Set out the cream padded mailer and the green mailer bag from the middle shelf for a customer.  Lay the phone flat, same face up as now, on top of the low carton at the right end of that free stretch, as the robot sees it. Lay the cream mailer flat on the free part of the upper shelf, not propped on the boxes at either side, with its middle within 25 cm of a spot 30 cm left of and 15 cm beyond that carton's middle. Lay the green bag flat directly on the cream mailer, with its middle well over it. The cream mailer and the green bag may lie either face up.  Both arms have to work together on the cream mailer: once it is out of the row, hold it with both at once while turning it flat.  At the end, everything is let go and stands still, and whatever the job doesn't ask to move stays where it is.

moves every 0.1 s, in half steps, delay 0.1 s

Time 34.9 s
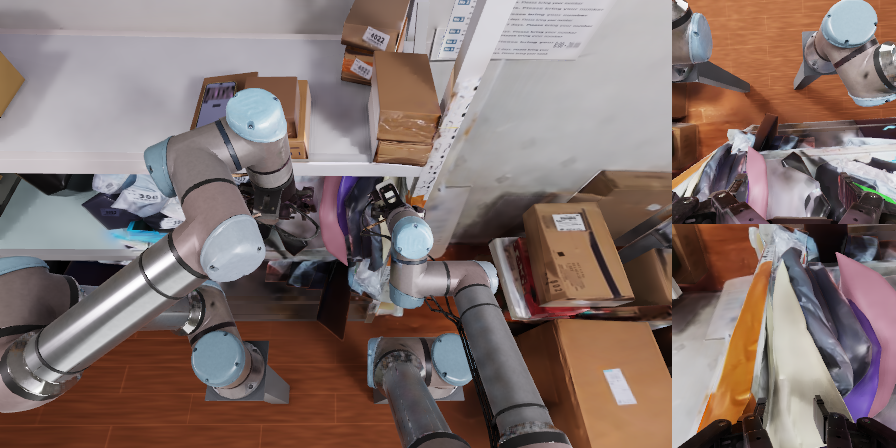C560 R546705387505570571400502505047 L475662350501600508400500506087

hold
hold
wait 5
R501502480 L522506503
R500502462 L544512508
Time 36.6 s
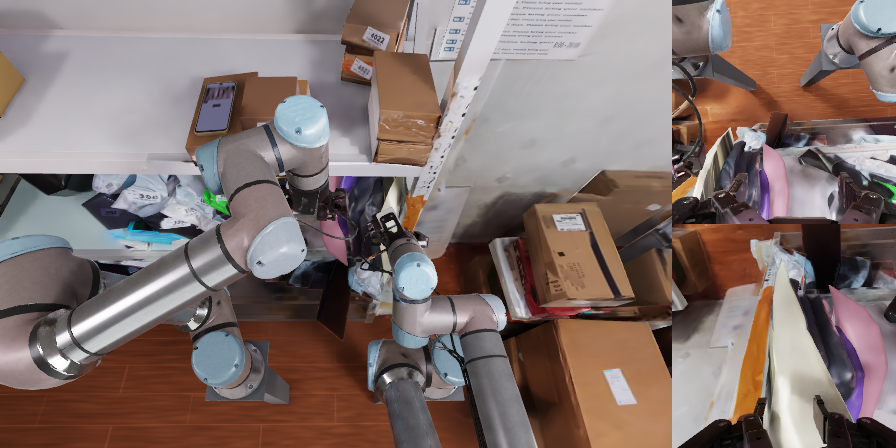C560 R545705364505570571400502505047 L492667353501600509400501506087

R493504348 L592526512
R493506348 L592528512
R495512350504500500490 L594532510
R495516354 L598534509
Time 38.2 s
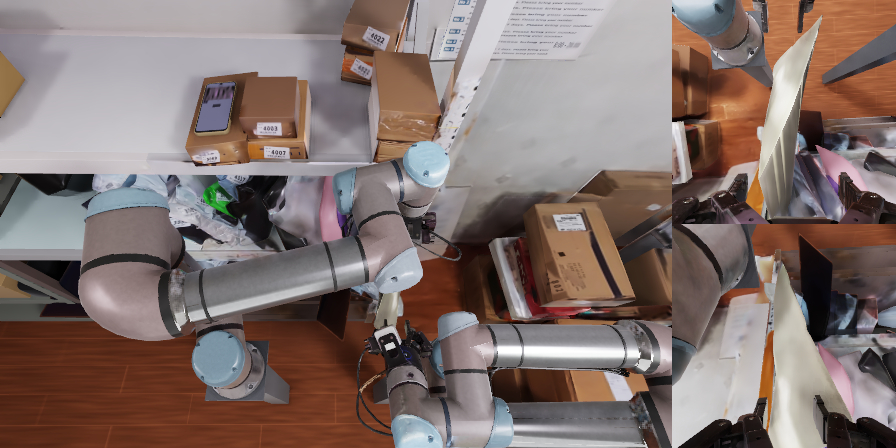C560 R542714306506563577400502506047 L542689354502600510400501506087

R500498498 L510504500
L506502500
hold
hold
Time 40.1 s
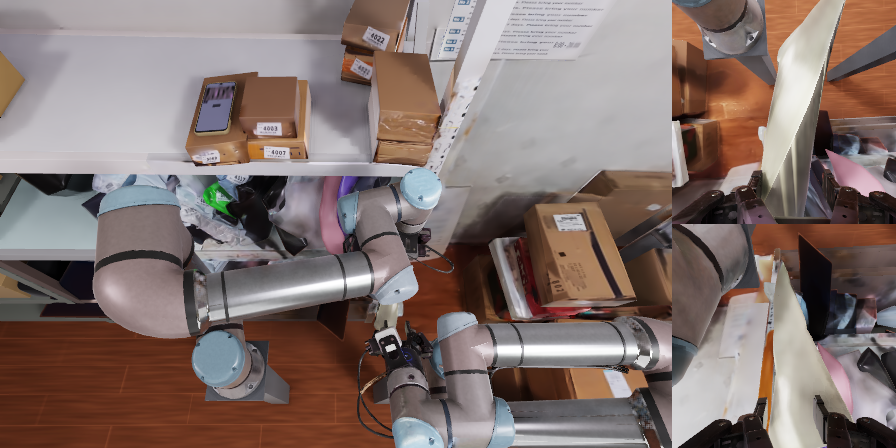C560 R542713306506563577400502506047 L545708355503599510400502506055

L498504500500500500460
L498502500500500500460
L498502500500500500460
L498502500500500500460
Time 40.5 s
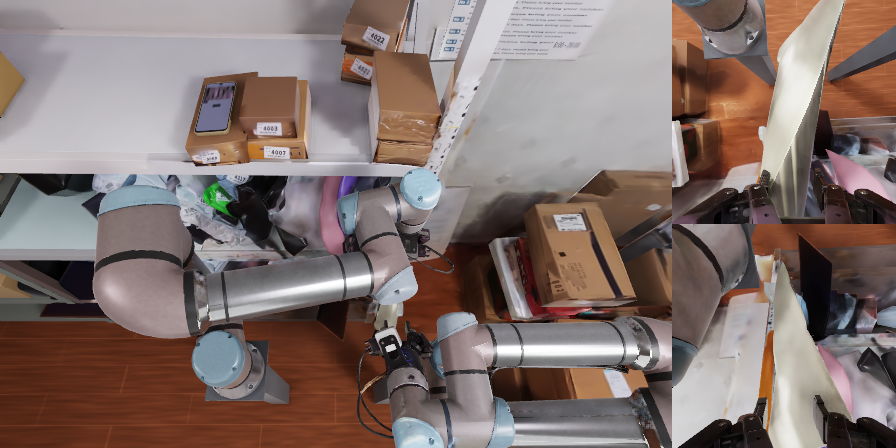C560 R542713306506563577400502506047 L545709355503599510400502506044

L498502500500500500460
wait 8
R499476480496502500490 L499490480494502502490
R498454460490502500490 L500478460488502501490
R499432438482502501490 L501468440482502501490
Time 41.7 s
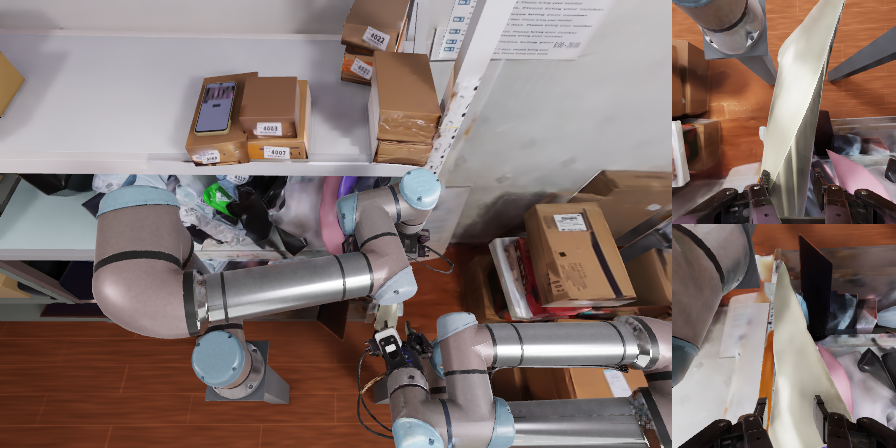C560 R542713305506563577400502506047 L545708355503599510400503506044

R500418424478502501490 L501460426478502501490
R500410414472502501490 L502454412472502501490
R500404408468502501490 L500452404468502501490
R495398400464500500490 L493452394464500500490
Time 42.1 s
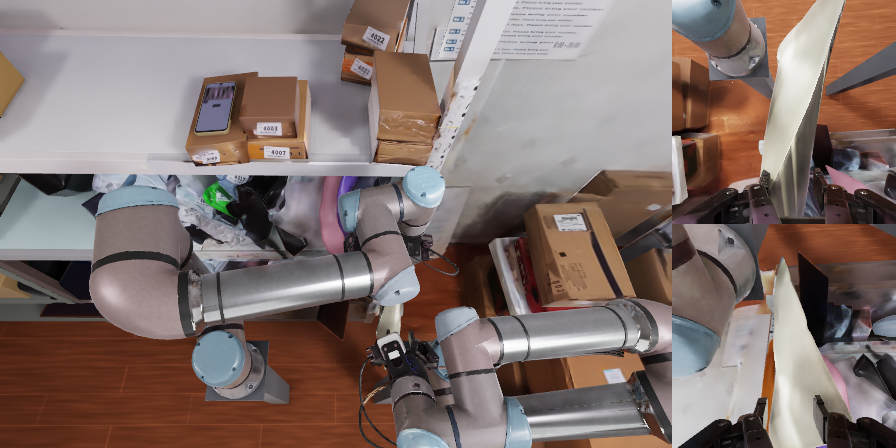C560 R542704297506570571400502506047 L545705347502600501400502506044

R491394393462498500490 L485454385462496500490
R475392389464490500490 L455450382464490500490
R459390388466484502490 L428444378466482500490
R438398409474472503490 L387436401474472501490
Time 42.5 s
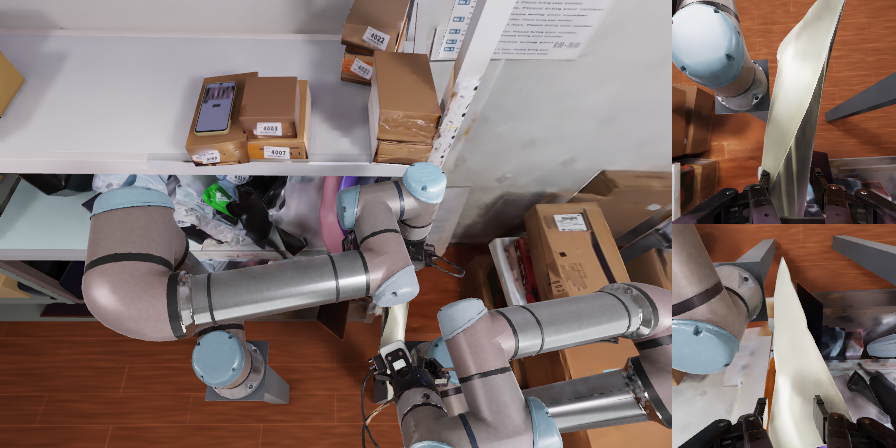C560 R540691285505580560400503504047 L543700334502599486400503505044

R419404432482464503490 L353430423482462503490
R409412468492452504490 L324422458492452504490
R402420497500446504490 L304416485498444504490
R401424529506440506490 L295414508504438506490
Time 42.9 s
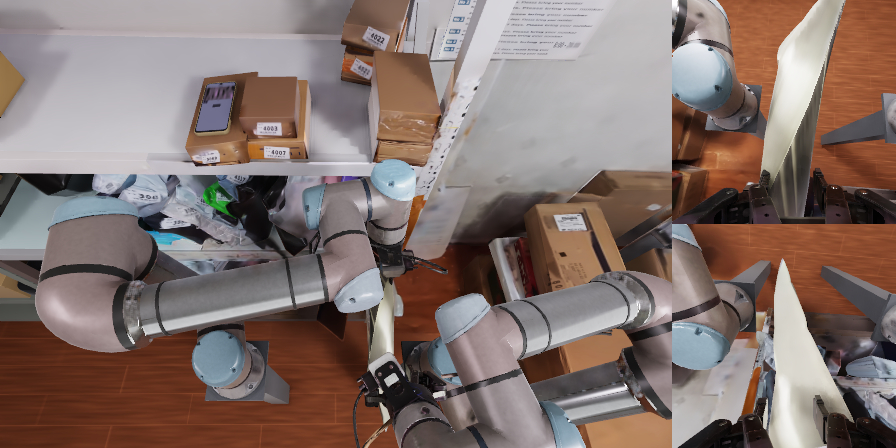C560 R531679276496585553401502490047 L527691324504598478401502490044

R400428551508436508490 L291412524508436506490
R424444547508450506490 L339432523508450506490
R448462536506466506490 L389454517506466504490
R471478523504482504490 L438474509504480502490
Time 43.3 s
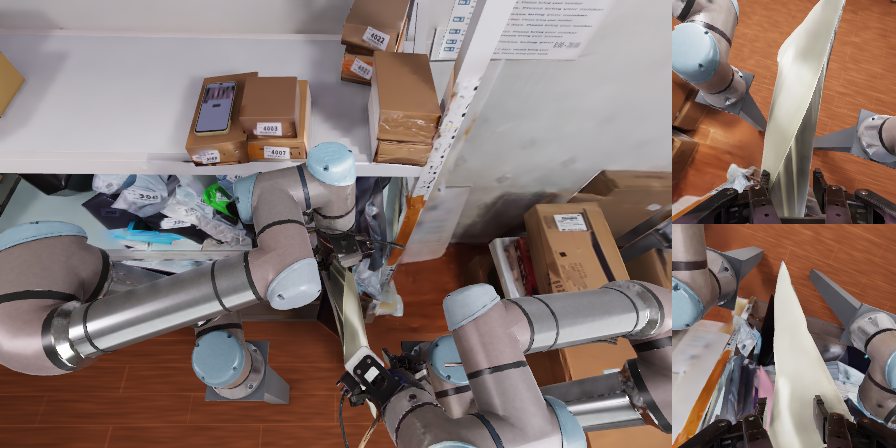C560 R520671280481584552406500466047 L504681326506598481406500466044

R485488511502492502490 L468486505502490502490
R494494506 L484492503
R498498504 L492494502
L496496500
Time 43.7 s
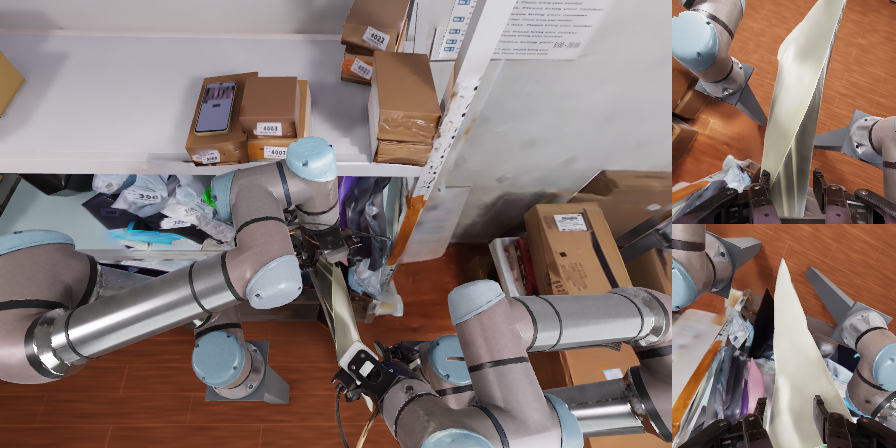C560 R517669282477583552408499460047 L498679327506598483408499460044

hold
hold
hold
hold
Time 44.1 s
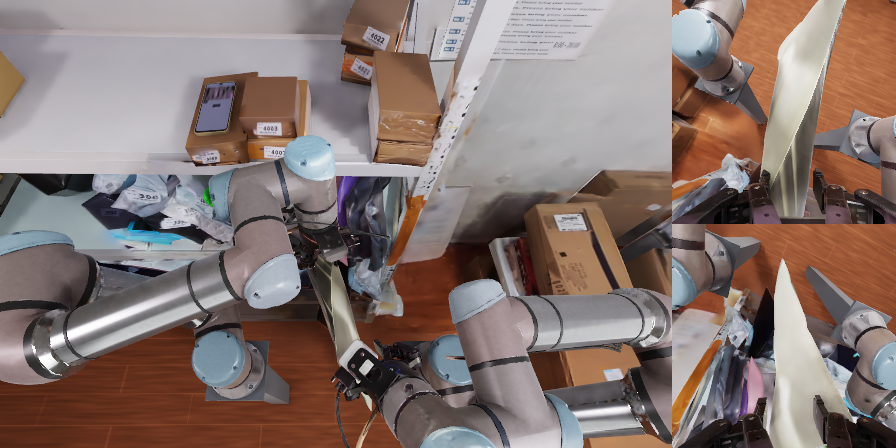C560 R517669282477583551408499460047 L498679327506598483409499460044

hold
R477486523504484502490 L453480512502486500490
R454472546508468504490 L405456524506470504490
R429458571510452506490 L358436533510454506490
R412448588512442509490 L328422538512444509490
R399442597514436511490 L312414537514438509490
